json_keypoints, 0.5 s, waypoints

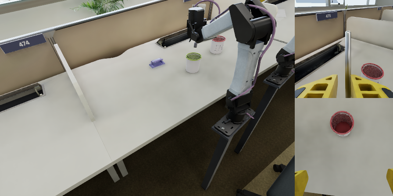R 283 -271 315, 47 1 -88, 2 -100 0, 93. L 424 -19 272, 49 -87 -7, -87 -49 2, 14. Camera -149 774 612, 60 -41 -69, -63 -77 -9
{"right": {"points": [226.2, -272.5, 420.5, 281.5, -214.4, 314.8, 283.6, -327.8, 314.4]}, "left": {"points": [365.4, 84.9, 280.6, 409.6, -27.6, 272.1, 438.8, -11.0, 271.5]}}

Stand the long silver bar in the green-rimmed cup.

{"right": {"points": [226.2, -272.5, 420.5, 281.5, -213.9, 314.7, 283.7, -328.3, 314.4]}, "left": {"points": [360.2, 95.0, 215.3, 410.5, -14.2, 208.2, 427.9, -4.3, 208.3]}}
